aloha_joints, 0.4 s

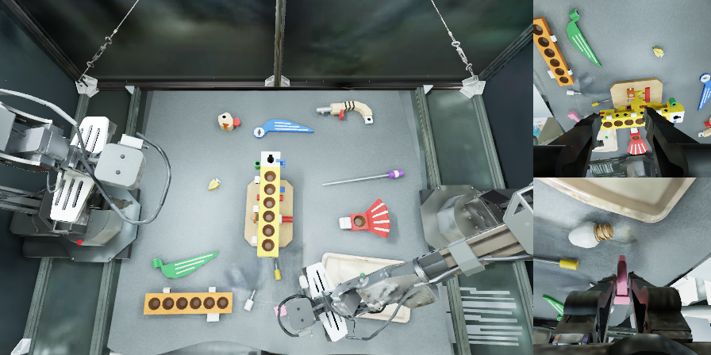R joints 26 12 27 -18 18 25, -195 -45 51, -15 52 -84, -95 -31 -2, 11. L joints -1 -36 13 0 94 6, 1 264 331, -1 -30 -95, 99 -14 3, 38. Camera -146 29 828, 32 1 -95, 1 -100 0
[-0.023, -0.623, 0.235, 0.000, 1.647, 0.111, 0.63, 0.454, 0.217, 0.479, -0.316, 0.314, 0.433, 0.18]

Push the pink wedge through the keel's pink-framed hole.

[-0.061, -0.557, 0.153, 0.003, 1.650, 0.327, 0.65, 0.391, 0.038, 0.594, -0.002, 0.401, 0.079, 0.00]
